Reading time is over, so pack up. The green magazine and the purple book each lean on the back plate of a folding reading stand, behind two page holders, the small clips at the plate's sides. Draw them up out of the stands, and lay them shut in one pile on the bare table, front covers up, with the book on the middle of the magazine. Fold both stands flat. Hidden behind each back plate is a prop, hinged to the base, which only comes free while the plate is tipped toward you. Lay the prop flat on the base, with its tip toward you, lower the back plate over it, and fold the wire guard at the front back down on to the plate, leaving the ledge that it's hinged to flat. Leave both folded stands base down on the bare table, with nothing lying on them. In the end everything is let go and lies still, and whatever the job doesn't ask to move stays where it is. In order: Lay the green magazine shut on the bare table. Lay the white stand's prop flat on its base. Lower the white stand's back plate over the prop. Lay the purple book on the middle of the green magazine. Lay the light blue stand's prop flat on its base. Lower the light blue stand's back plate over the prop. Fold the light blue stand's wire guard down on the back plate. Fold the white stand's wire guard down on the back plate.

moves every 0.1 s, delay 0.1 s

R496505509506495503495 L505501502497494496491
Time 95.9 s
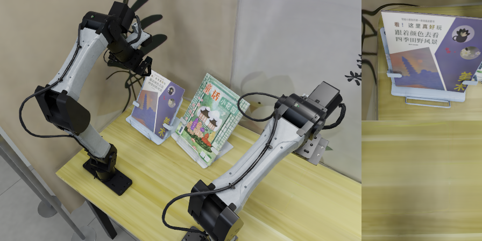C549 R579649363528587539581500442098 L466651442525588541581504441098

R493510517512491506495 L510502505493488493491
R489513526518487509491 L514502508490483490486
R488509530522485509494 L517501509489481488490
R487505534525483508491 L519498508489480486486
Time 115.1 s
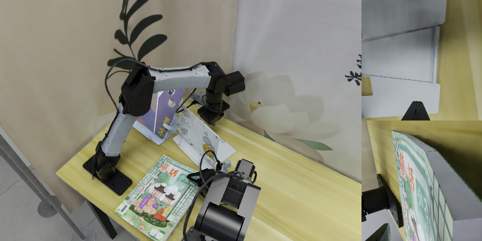C549 R514714370428549548538587468043 L535699419506600506577491563000

R509511498492501484500 L504437511514499484500
R510510498492500482500 L504432512515499482500
R509508499494500484500 L505437511514499483500
R512507497495500486500 L498437514513499483500
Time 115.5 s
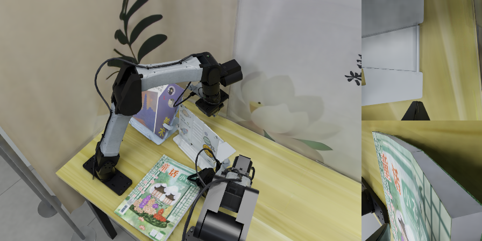C549 R515716369433560544547580462043 L535687421515598513575480562000

R515507495496501488500 L491438517513498484500
R517506494497500489500 L486436519514498484500
R515505495499499490500 L487445517512498486500
R516504494501499491500 L480451520511498488500
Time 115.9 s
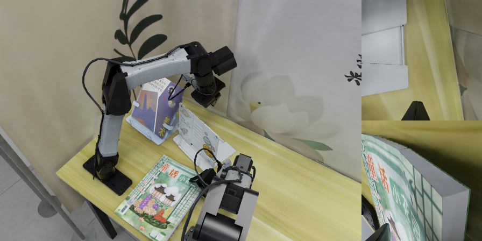C549 R517717367437567540551574457043 L532675423525595520572468561000

R517504493501498492500 L473458521510498490500
R519504492502498493500 L466460523510497491500
R515503493502497493500 L472462518509498491500
R514500491502496494500 L473461516509499491500
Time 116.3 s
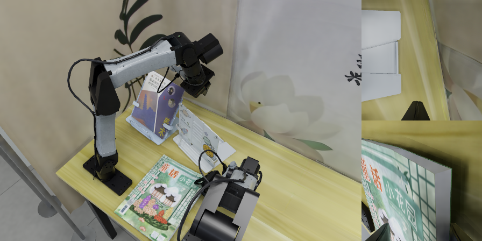C549 R522717365440568542552573456043 L524668429528592526568462563000

R515496489501496494500 L471463517509499491500
R519493488501496495500 L465464519509499492500
R513496488500496495500 L472466515508500492500
R506500489499495496500 L473464513508501491500
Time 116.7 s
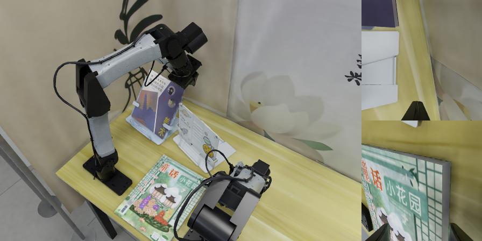C549 R528714364442568544553573457043 L512661435530590531564456564000

R500503491499495496500 L471465513508501491500
R500504493499496496500 L466463516508500491500
R502504496499496496500 L472466512508500492500
R502504497499497496500 L473465510509501492500
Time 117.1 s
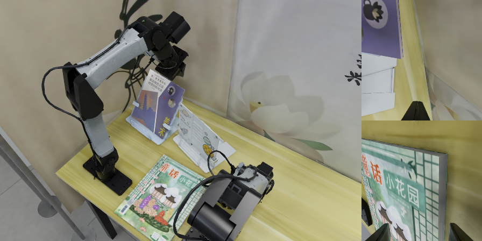C549 R527714362440568542554573458043 L502656440532588534560453565000

R503504497499497496500 L472464511509501492500
R503504497499498496500 L468461515510500491500
R502503498499499497500 L473461512510501491500
R502502499 L479460509511502491500
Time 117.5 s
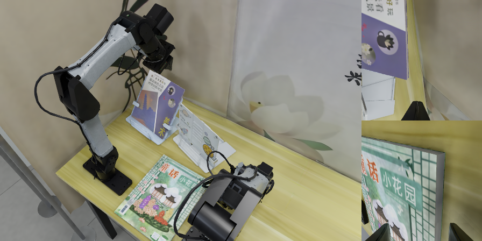C549 R527714362441569541556572459043 L494653444532588535558452566000

L483462507511503492500
L484464507511502492500
L485465505511502493500
L488466504511502493500
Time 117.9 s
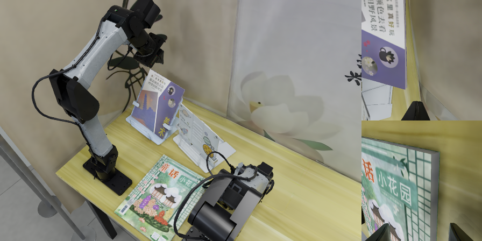C549 R528715361442571540557571458043 L487649447534587537556450566000

L491466503511502493500
L492468503511502493500
L493469502511502494500
L493469503511502494500
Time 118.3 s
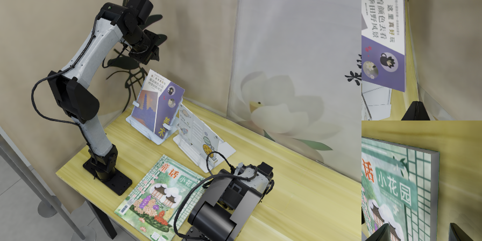C549 R528715361442571540557571458043 L484647449535586537555449566000

L493468503511502494500
L494470503511501494500
L497473502511501495500
L500476501510502495500
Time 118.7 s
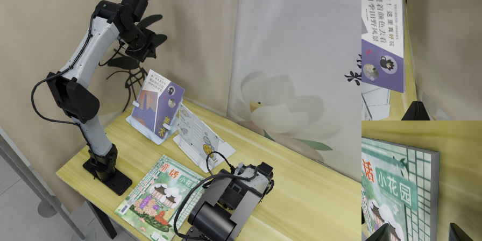C549 R528715361442571540557571458043 L482645450536585538554448566000

L500475501510502495500
L500476501510501495500
L499475501510501495500
L500477501510501495500
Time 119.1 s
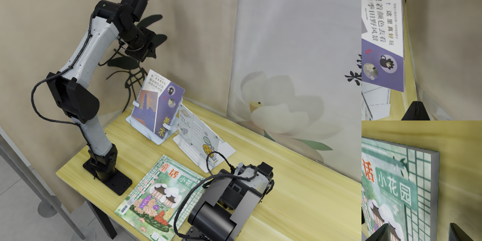C549 R528715361442571540557571458043 L481644449537584539554446565000

L501481502509500496500
L502489503506500498500
L502496504
L502501504
